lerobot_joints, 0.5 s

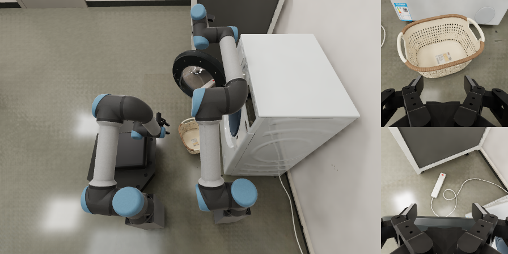R joints -180 -40 33 -112 -103 24, 918 -179 781, 47 -23 -85, -46 -89 -2, 85. L joints -190 -27 103 -175 -132 77, 588 119 270, 0 -68 -73, -100 0 0, 64. Camera -167 -11 1503, 52 -3 -85, -7 -100 -1
{"right_j1.pos": -180.4, "right_j2.pos": -40.2, "right_j3.pos": 33.4, "right_j4.pos": -112.4, "right_j5.pos": -103.2, "right_j6.pos": 24.0, "right_grip.pos": 100, "left_j1.pos": -189.5, "left_j2.pos": -27.0, "left_j3.pos": 102.9, "left_j4.pos": -174.6, "left_j5.pos": -132.3, "left_j6.pos": 76.9, "left_grip.pos": 75}

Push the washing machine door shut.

{"right_j1.pos": -179.8, "right_j2.pos": -32.7, "right_j3.pos": 26.1, "right_j4.pos": -114.0, "right_j5.pos": -105.1, "right_j6.pos": 24.2, "right_grip.pos": 100, "left_j1.pos": -189.5, "left_j2.pos": -27.0, "left_j3.pos": 102.9, "left_j4.pos": -174.6, "left_j5.pos": -132.3, "left_j6.pos": 76.9, "left_grip.pos": 75}
